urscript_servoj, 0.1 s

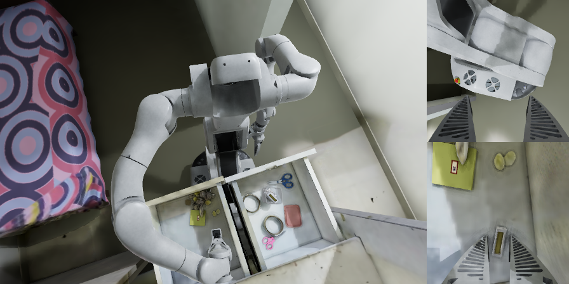R joints 16 -29 -124 -84 -15 31 53, 290 -118 15, 11 -1 -99, 2 100 -1, 44. L joints 155 -4 -4 -111 72 -6 -22, -214 184 -268, 37 -15 -92, -90 -31 -31, 119. Base. Camera 20 -102 1055, -23 3 -97, 14 99 0
servoj([0.2731, -0.5144, -2.1675, -1.4656, -0.2559, 0.5410, 0.9169]) # right
rq_move(162) # right
servoj([2.6971, -0.0642, -0.0646, -1.9340, 1.2613, -0.1129, -0.3775]) # left
rq_move(3) # left
set_base([0.000, 0.000, 0.0000])

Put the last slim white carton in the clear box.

servoj([0.2724, -0.5150, -2.1660, -1.4656, -0.2573, 0.5410, 0.9169]) # right
rq_move(165) # right
set_base([0.000, 0.000, 0.0003])
